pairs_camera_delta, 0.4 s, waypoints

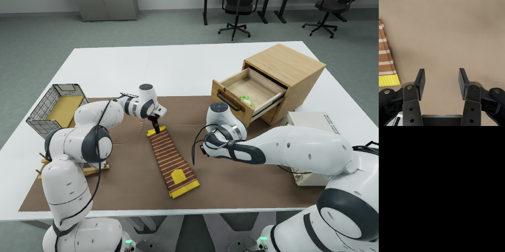R 119 141 966, 2 63 77, 93 -30 22, 48. L -217 17 1213, 2 64 77, 35 72 -60, 68. Camera 956, -2 -64 -77

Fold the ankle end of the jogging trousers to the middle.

R: position x=+0 y=+0 z=+0 rotation rx=-0.1 ry=+0.1 rz=-0.1 grip=+1 | L: position x=+1 y=+0 z=+4 rotation rx=+0.3 ry=-0.1 rz=-0.5 grip=+1
